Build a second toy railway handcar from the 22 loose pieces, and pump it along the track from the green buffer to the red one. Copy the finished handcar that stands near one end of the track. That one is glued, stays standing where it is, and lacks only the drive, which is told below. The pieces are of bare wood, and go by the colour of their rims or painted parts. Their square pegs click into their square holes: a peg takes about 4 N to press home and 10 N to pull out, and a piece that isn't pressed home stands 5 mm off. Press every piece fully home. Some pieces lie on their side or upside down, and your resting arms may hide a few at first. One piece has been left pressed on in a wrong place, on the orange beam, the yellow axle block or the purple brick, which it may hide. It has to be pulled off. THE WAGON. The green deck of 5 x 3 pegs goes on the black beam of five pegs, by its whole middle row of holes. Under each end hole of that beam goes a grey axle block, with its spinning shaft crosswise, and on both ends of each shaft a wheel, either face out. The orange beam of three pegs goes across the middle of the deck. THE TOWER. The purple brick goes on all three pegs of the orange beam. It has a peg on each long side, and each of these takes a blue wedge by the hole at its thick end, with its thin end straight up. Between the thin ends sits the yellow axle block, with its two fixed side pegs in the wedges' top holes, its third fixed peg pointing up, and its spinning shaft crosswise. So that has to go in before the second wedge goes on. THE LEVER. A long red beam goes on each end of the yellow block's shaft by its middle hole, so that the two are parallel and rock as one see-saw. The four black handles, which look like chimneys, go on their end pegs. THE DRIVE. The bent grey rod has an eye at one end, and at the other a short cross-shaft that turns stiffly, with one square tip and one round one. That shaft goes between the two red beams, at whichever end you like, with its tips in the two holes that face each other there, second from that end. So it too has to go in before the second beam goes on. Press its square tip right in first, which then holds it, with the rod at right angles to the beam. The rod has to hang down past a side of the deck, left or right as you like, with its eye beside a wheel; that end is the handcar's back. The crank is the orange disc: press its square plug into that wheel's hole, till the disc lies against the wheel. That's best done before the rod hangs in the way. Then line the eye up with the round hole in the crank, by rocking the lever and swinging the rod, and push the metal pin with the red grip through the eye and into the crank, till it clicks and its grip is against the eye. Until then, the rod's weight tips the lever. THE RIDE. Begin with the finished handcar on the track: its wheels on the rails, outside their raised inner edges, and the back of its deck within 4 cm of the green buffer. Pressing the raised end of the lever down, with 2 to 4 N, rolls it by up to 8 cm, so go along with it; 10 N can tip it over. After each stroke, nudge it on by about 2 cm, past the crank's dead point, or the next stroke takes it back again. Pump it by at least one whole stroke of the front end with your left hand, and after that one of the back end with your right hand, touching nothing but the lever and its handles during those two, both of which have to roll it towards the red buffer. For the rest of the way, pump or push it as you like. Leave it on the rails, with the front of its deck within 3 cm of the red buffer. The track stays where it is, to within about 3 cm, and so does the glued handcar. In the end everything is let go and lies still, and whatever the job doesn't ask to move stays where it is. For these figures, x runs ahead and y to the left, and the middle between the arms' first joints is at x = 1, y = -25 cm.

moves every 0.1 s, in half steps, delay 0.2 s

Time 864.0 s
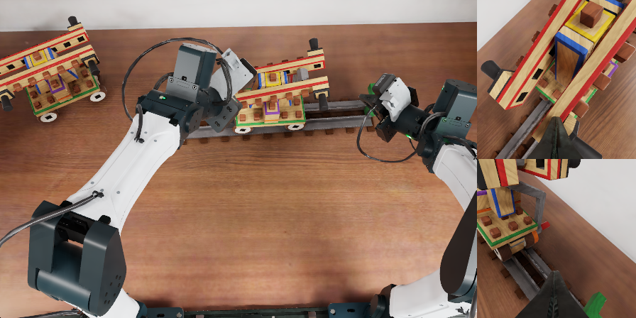C569 R565683355440541569564473572000 L497678351540576551569512428000

L479506486
L477506486
L477506486
L477508486
L479506486
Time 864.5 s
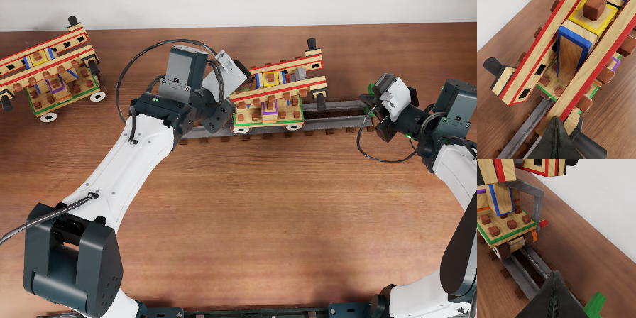C569 R565683355440541569564473572000 L494679351541576551568512428000

L484506486497502503500
L488506485
L490504486
L490504486
L490504486
L491504488
L496502492
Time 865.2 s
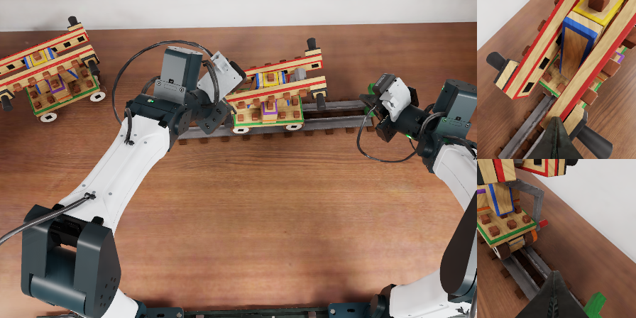C569 R565683355440541569564473572000 L492679351541576551568512428000

L499502496
hold
hold
hold
hold
